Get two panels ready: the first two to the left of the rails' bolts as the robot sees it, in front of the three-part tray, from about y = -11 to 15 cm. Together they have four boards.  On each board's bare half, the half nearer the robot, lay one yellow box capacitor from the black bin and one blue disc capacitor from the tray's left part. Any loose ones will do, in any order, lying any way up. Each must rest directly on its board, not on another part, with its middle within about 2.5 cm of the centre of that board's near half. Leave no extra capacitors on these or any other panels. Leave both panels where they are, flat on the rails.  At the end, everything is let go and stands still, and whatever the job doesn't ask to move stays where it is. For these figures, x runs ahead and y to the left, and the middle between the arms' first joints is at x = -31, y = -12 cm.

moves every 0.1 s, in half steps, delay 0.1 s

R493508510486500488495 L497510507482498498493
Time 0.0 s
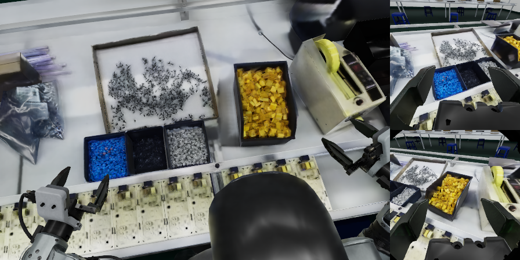C568 R581639306447528580584505554082e585647238 L447642283522527594598496478082e467652222

R486514522472502475495 L498522514462496498493
R479520530461502466490 L496530518446494497489
R478524531455502465493 L497536517444494494492
R478530531453502465490 L496538518444492494489
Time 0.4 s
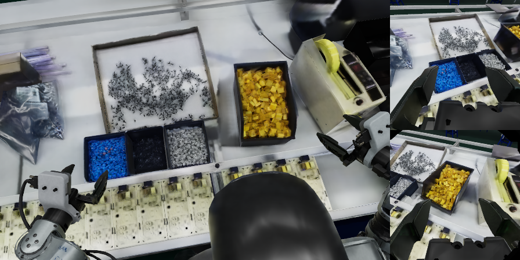C568 R577641311453551572584500554071e591640246 L447645286522550584598490481069e459646224

R479532530451504466493 L494542516444492494492
R481538531451502469488 L493544517442492495488e439416524
R483538532449500467492 L492544516440490496491
R480544534448496469486 L514542517443498489486
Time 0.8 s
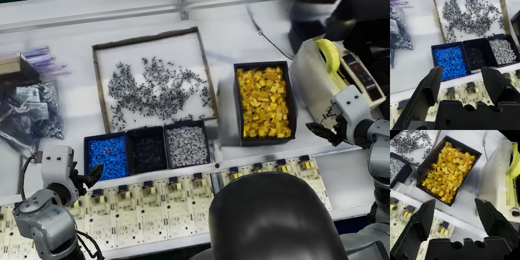C568 R572645318466577554582496557058e595627261 L443652290516576563599488490055e449633231

R478542538449494467490e474396588 L514538522444496491490
R472552543452486468482e455410582 L507554520441492493483
R468558545456476473487 L496564518438490500487
R474570553472464475481 L486584518440486509473
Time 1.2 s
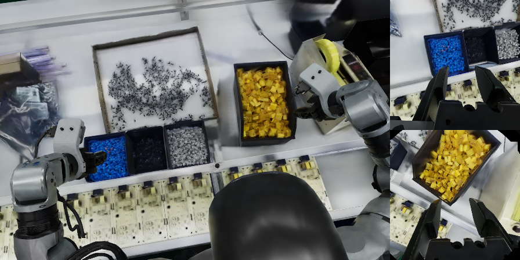C568 R566650325475592531575498566040e590614274 L446656296518589542598482494037e446620241

R482568557488456477487 L477600519444482518479
R484560556507450483492 L472600520463478524485
R485548558518450487500 L462586520483474527494
R483538549524454492500 L472564523499478523500
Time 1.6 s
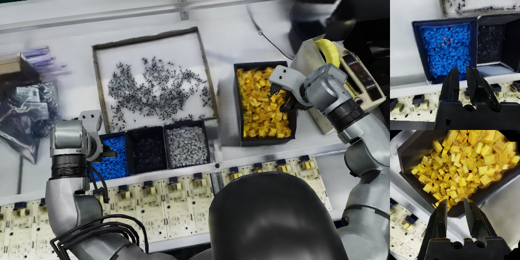C568 R560664333480597517554497584024e579613283 L446673301509598515599490506011e453620258

R483532544527458493500 L481546528510480517500
R493512532522476496500 L482518520511486512500e503508500
R493494525514488499500 L490500517509492506500e497494500
R497484517508498501500 L501490514506498498500
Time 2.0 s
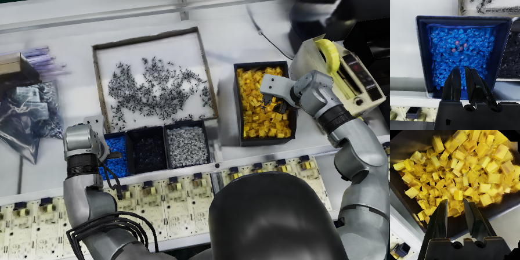C568 R558671337479595522535486593024e577617283 L442683303497599516599501516009e456625260

R501482514 L504490512
R498482514 L498488511
R498482514 L500488510
R498484511 L500490510
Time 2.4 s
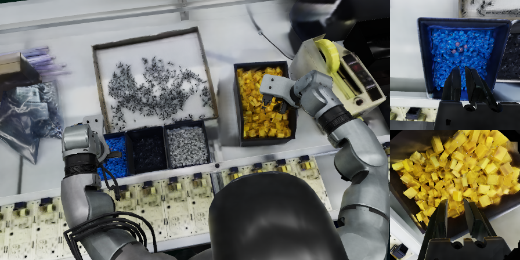C568 R558671338479595523534485593024e577617283 L442682303497598517599500516009e456624260

R499488508 L501494504
R499492506 L500496503
R500496503
hold
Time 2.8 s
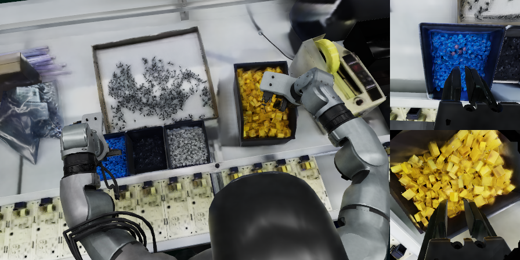C568 R558669339479594525535484592024e577617283 L442681304497598518599500516009e456624261

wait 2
R501514502 L498516501
R503530500 L500530503
R503542500 L498542501
R502548499 L496544501
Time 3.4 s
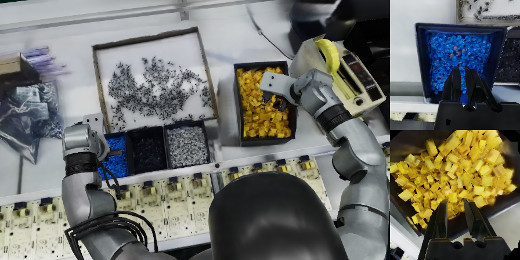C568 R558673339479594525535483592023e576618283 L443685305499598519599498517009e457625261

R500538497 L493534497
R503530498 L493526497
R504518495 L496518495
R502514496 L498514494
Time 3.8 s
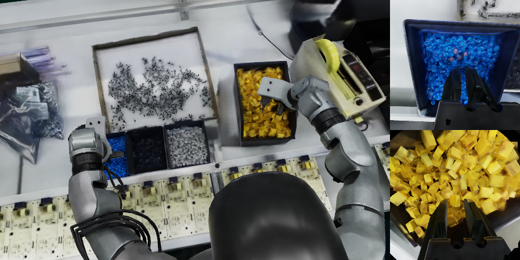C568 R558677340479594526535483592023e574620283 L443689305499598519599498517008e458626262

R503510493 L498508494
R503510493 L501506494
R501508494497502500477 L502506496
R503508493497502500477 L501506494
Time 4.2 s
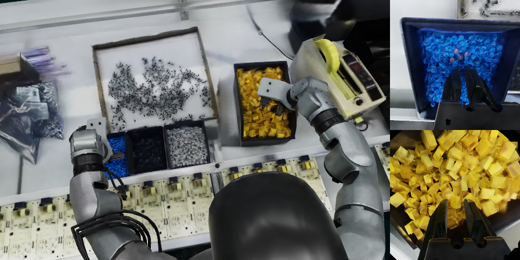C568 R558677340478594526535483592019e574621283 L442690305498598519599499516008e458627262

R504508495497502500487 L501506494
R501508494497500500487 L502504496
R504508495497500500487 L502504496
R502508496 L500504497
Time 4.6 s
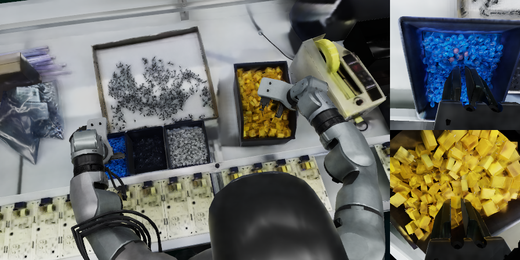C568 R558677339478594526535483592014e574621283 L443690305498598519599499516008e458627262

R501508494
R502508496
R501508494
R502500496
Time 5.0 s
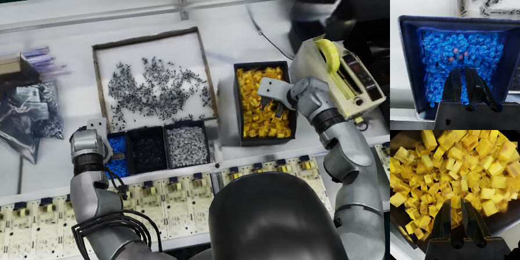C568 R558677339478594525535483592014e574620283 L443690305498598519599499517008e458627262

R502494496
R502486496
R500480497
R497482500
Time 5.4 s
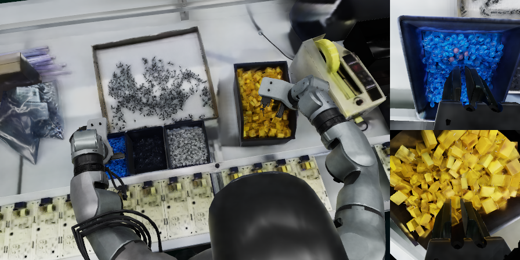C568 R559676339479595525535484592013e574620283 L443690305498598519599499517008e458627262

R496488501
R494490502
R495492504
R497492502
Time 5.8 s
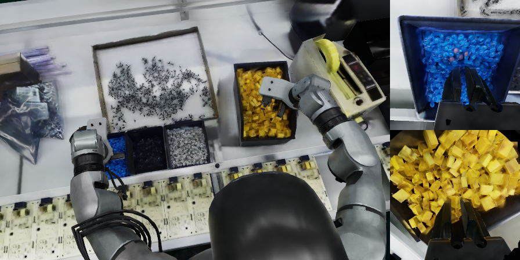C568 R559676339479595524535484592013e575619283 L443690305498598519599499517008e458627262

R498492504
R497494502
R496496501
hold
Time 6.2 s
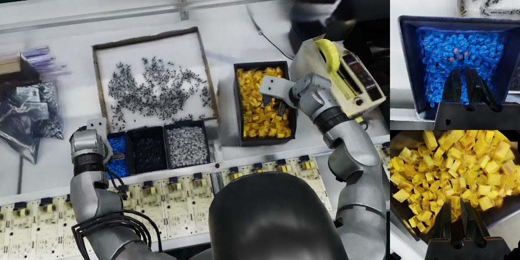C568 R559675339479595525535484592013e575619283 L443690305498598519599499517008e458627262

hold
hold
hold
R500482497 L499502498498500501491
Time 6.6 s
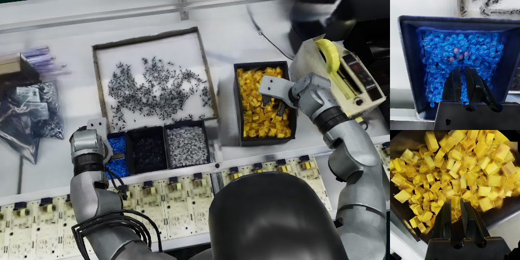C568 R558675339479595525535484592012e576619283 L443690305498598519599499517008e458627262

R499462496 L499502498498500501491
R484456460497492510490 L499502498498500501493
R472462427493486517490 L499502498498502501493
R444480385487472534490 L499502498498502501493
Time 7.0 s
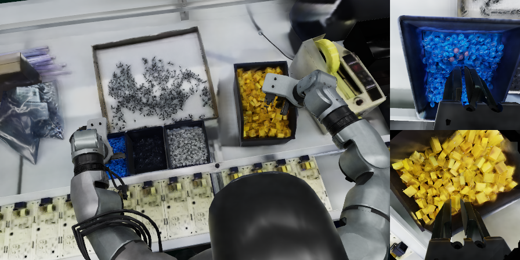C568 R559668333476594523534486593012e582617279 L442690305498598518599499517007e459627262

R424492367485462545490
R416496363485464548490 L499496498500500500505
R399488370491464549490 L499492498
R397488374493470542490 L500482500
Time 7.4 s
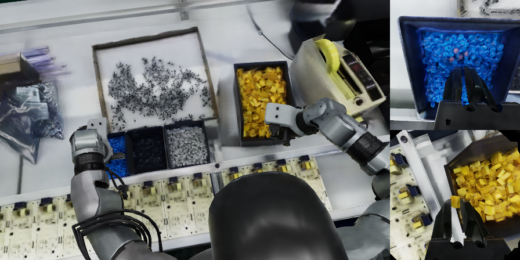C568 R547670309451587505516503599012e593619270 L443690305497598518599500515007e458627262

R398488376494474536490e514538461 L497474502
R401490376495482528490e502546469 L498478504
R407492377497488520490 L500484507
R411496379499494513490 L499488508
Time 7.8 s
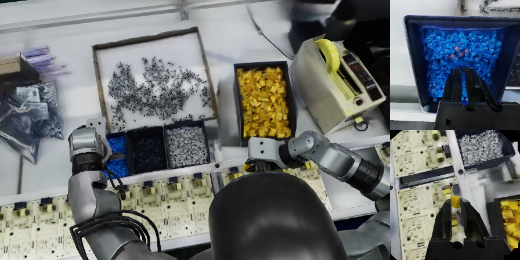C568 R532669290437578495504509600012e595625264 L442688304497599517599500515007e458626262

R419504381499496508490 L499490508
R433516393 L499490508
R442524406 L499490508
R455534431 L500492507
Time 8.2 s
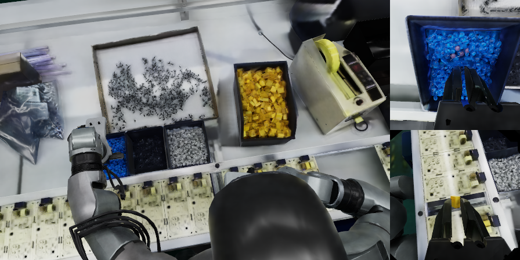C568 R517669271432574495500508600012e589635263 L442688304497599517599500516007e458626262

R468544449 L500494507
R479540471 L501496504
R484534482
R491518487
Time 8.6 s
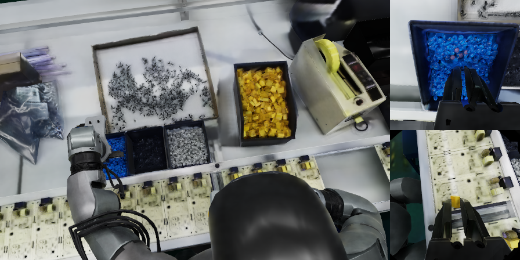C568 R512676265435576494500508600012e583642261 L442686305498598518599499516007e458625262

R492508486
R493500487
R495500489
R493498487
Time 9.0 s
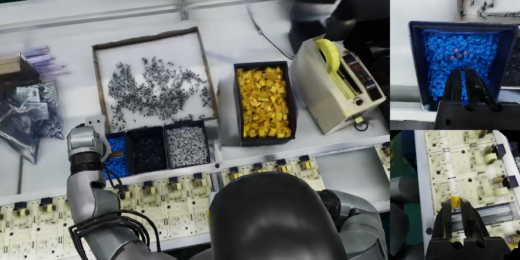C568 R512677264435576494500508600012e583642261 L442687305498598518599499516007e458625262

R493498487
R497500490
R498500494
R499498496
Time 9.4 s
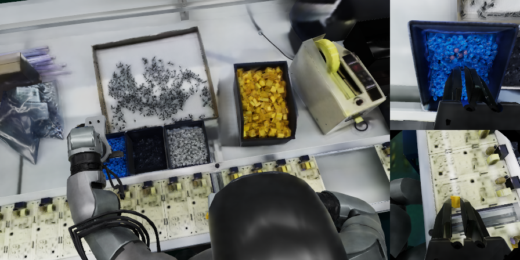C568 R511677263434575493500509600012e583642261 L442687305498598518599499516007e457626262

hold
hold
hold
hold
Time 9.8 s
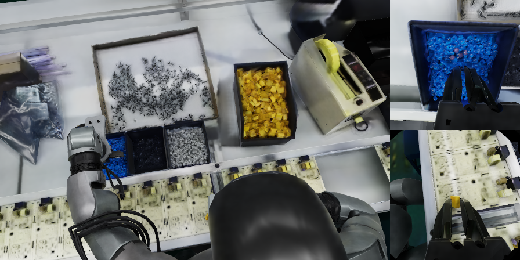C568 R511677263434575493500509600012e583642260 L442687305498598518599499516007e457625262

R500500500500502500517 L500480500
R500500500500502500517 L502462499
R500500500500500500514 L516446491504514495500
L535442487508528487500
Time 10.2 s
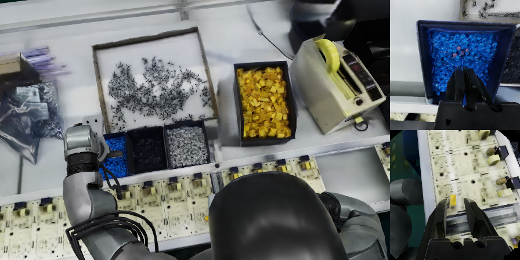C568 R511677263433574494501509600028e583642260 L442682304498598518599499515002e455624259

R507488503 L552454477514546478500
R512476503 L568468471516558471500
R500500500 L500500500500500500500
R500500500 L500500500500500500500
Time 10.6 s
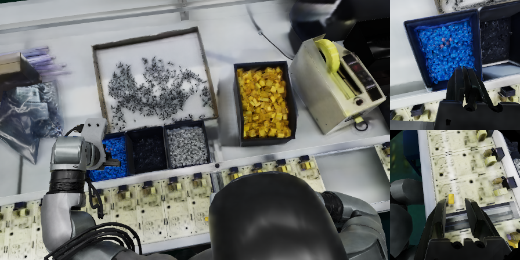C568 R512675263433574494501509600028e583642260 L447676300510597523599491494002e449622252

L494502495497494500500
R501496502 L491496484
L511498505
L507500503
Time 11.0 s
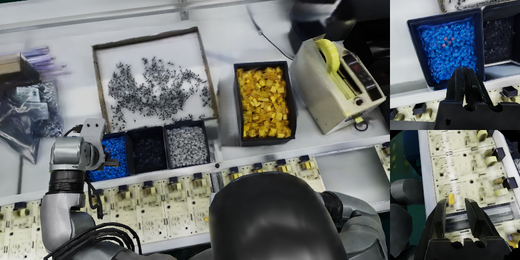C568 R511675263433574494501509600028e583642260 L446676299509597522600491496002e449622252

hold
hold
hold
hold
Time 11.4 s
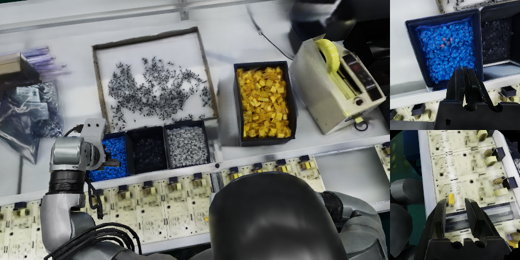C568 R512675263434574494501509600028e583642260 L446676299510597523599491496002e449622251

hold
R506482508500500500494 L496500501524502492514
R512466516498498501494 L491498501548504485512
R526444536498494501500 L488486511569504483506
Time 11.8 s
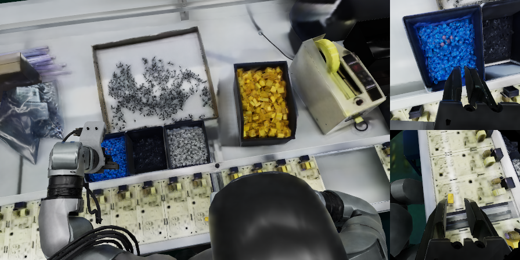C568 R512674264434574494500509600025e584641261 L445679297512596527599489496010e448623247

R539432551496492501500 L496470532581502479500
R557434580496494501500 L489466533549484489500
R568444599496496501500 L476464532517468503500
R579466620499500496500e551412505 L477478516478462514500
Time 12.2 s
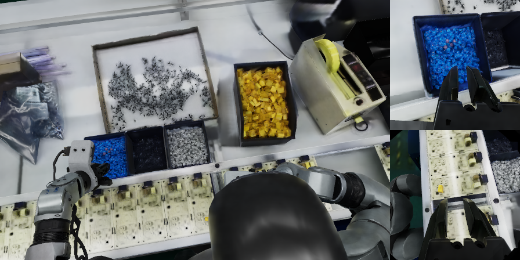C568 R523663276436576488496512599023e590630267 L443677299515581557598482499013e446625234

R578478629504500495500e527434507 L480502492451462518500
R586492633509508486500 L485516479438464520500
R592500631511512477500 L485524466432466522500
R596500633513518471500 L486534463452480515500
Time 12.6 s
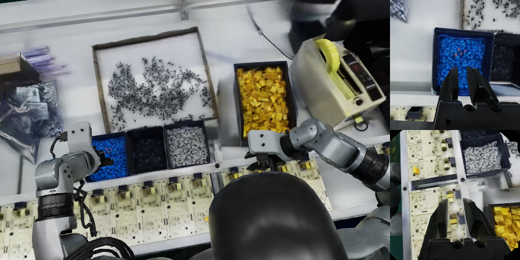C568 R537660297441580492499509600023e594619269 L440676301494594535597497524013e447626244

R599504634514524465500 L481538467473490507500
R595510622515526462500 L481528477489498505500
R588516609515528462500 L486514491496500505500
R577522590514526465500 L494506495
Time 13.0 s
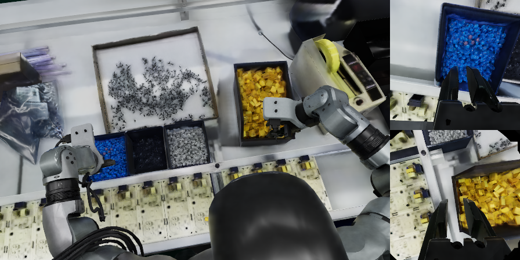C568 R551662318459591505512500599023e590616275 L439680297492597524596502528013e450626249

R565524577512522469500 L495502496
R549524558511518475500 L493500497
R541518547510516480500 L495500496e494486499
R528508532508510487500 L496500498e494486499
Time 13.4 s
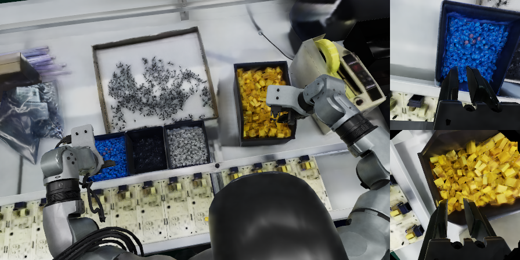C568 R559668327474596512521493597023e585616278 L438681297490597523596503528013e449626249

R515498521505506494500
R508490514 L507502503
R504490512
R504490512
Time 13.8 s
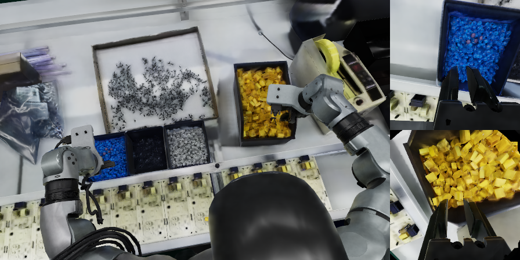C568 R560669328477596513523492597023e584617279 L438681297490597523596503527013e449625249

R504488512
R503492510
R502494506
R501496504
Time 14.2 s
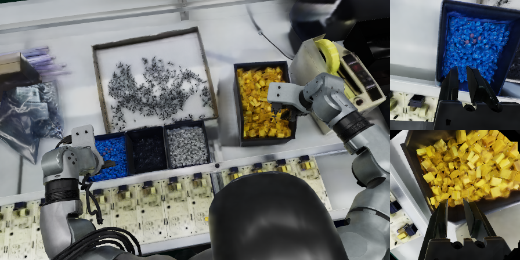C568 R561668330478596515524491597023e584616279 L438681297491597523596503527013e449625249

hold
hold
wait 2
R502516499 L497516500
R502532499500498500500 L494532499500498500500
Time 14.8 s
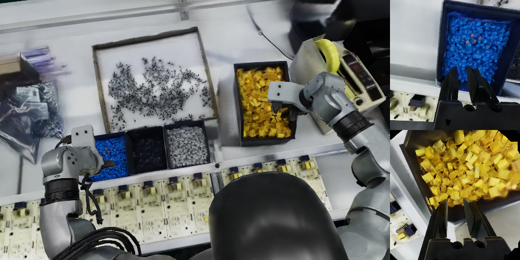C568 R561668330477596515524490597023e584617279 L438681297491597523596503528013e449625249

R502546499 L492538499
R503550498 L494536495
R503542498 L498524494
R505532496 L500518493
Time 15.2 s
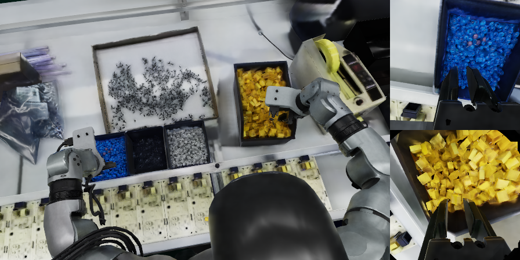C568 R561675330477596516523490597023e583619279 L437686297490597524596502529013e450627249

R504520495 L501512494
R504520495 L503508498
R503520493 L502508496498502501486
R503520493 L502508496498502501486
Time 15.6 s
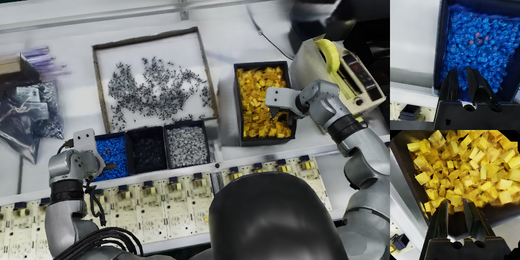C568 R561675331476596515522490597021e582620279 L437687297490597524596503529004e450627249

R503520493 L502506496
R503520493 L501508494
R503520493 L501508494
R503520493 L501506494
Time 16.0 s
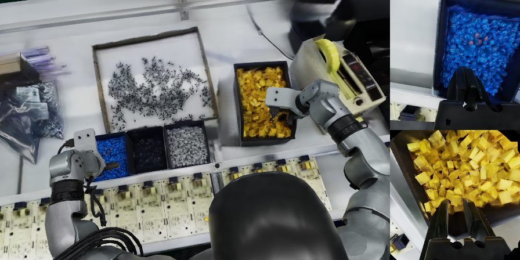C568 R561675331476596515522490597021e582620279 L437686297490597524596503528000e450627249

R503520493499502498479 L501506494
R503520493499502498479 L501506494
R501520487494500499490 L502506496
R502520486494500499490 L502506496
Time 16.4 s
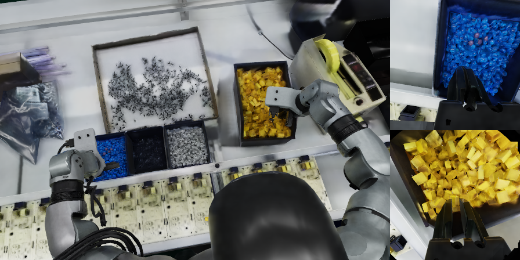C568 R561675331476596517523488597010e582620279 L437686297490597524596503528000e450627249

R502520486494500499490 L502506496
R501520487 L502506496
R502520486 L501506494
R502520486 L502502496497500500514
R501520487 L500496497497500500506
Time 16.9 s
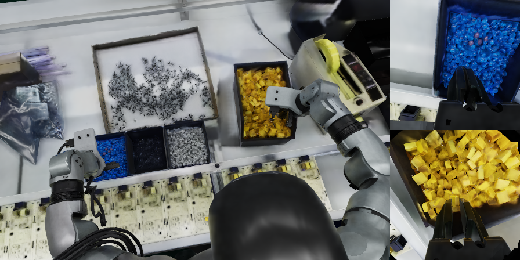C568 R561675331476596517523488597010e582620279 L437686297490596524596503528002e450627249

R501514487 L500488497
R501506487 L500478500
R501498487 L498482501
R502490489 L502486506
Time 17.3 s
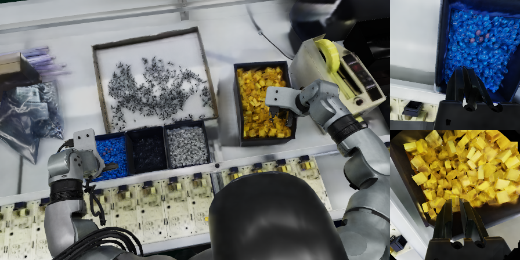C568 R561675331476596517523489597010e582620279 L437685296489597522596504528002e450627249

R501492492 L502492506
R501496494 L502494503
R499500496 L501494504
R500502497 L501494504
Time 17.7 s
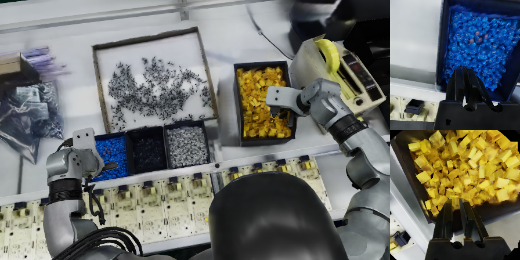C568 R561673330477596516523489597010e583619279 L437684296490597522596504528002e449626249

R500502497 L500496503
hold
hold
hold
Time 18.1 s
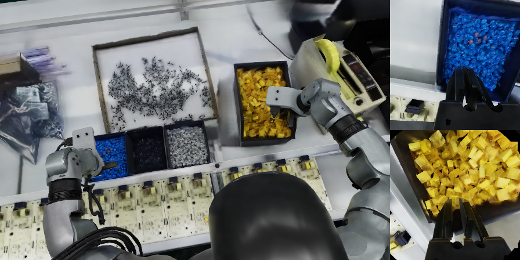C568 R561674330477596515523490597010e583619279 L437684297490597523596504528002e449626249

hold
hold
R498480497 L500482500502492506511
R498460494 L501466502502484513511
R476460460496496515490 L504476499496478518507
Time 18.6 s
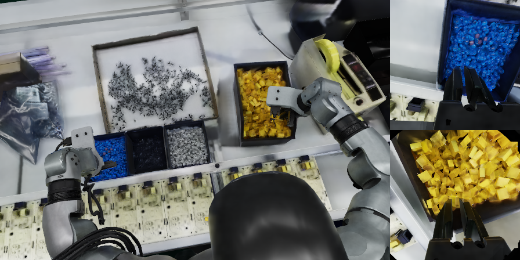C568 R561671330478596515523490597010e585618278 L436681297485596523594507533012e450627249

R453474425492492533490 L508492501490478517500
R417490395487486551490 L507504500491486509500
R393494385487484564490 L500502500495492504500
R375490385490486564490
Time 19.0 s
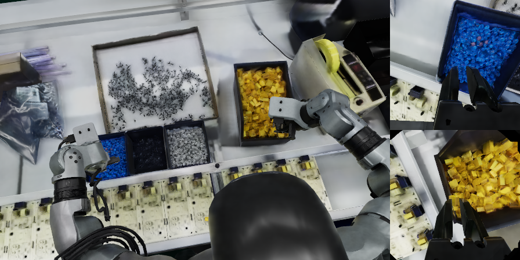C568 R554669316459591507520502598010e591619272 L437680297476596517590515541013e451629250

R373486389492488560491
R375486391493490549491 L504504499e508514504
R378490388492492540491e486568461 L504504499e510516503
R381494386494496529491e471574467
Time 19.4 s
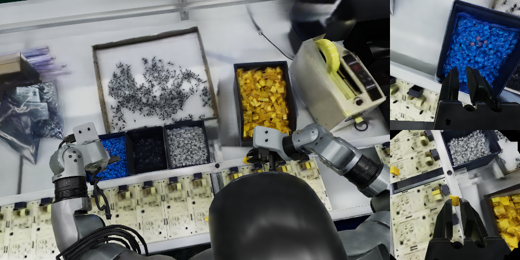C568 R530669293429571496510515598010e593629263 L439681297478596517590513541013e451629251

R387498387497500520491 L492500496
R399502393500504507491
R401508386
R411516394496502498491
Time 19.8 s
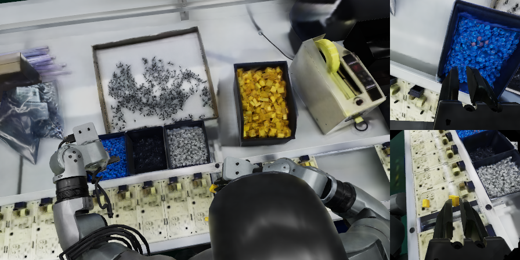C568 R512668277423564497510516598010e586640260 L438680297476596516590515541013e452630251

R425526406497504492491
R441536429498502494491
R454544447
R471542469
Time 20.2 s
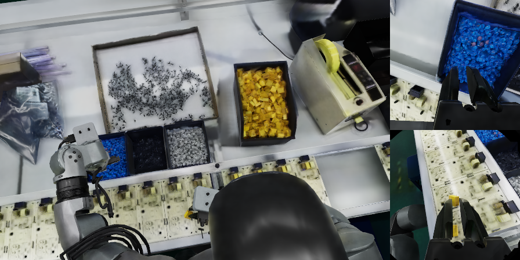C568 R499672264425566498512516598010e572649256 L438680297476596516590515541013e452630251

R472528475
R484516482
R488504484
R497504482
